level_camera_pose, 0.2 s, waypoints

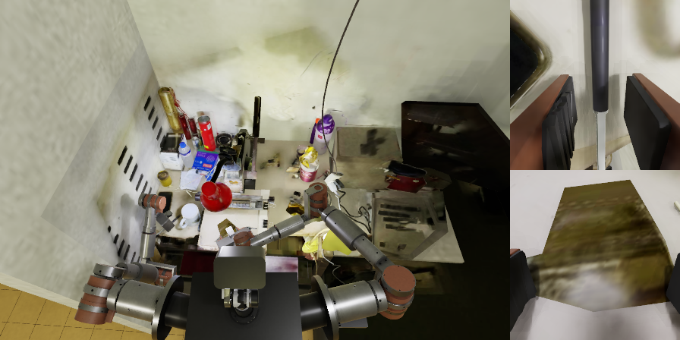R -141 1241 510, -33 73 60, 87 0 48, 71. L -471 1349 610, 6 100 6, 74 0 -67, 26. Camera 1373, -2 82 57, 100 2 0
R465810377467573560587500548071 L382837403506600506574500433026

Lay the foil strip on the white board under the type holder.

R465811380467573560588500548072 L382837403506600506574500433025
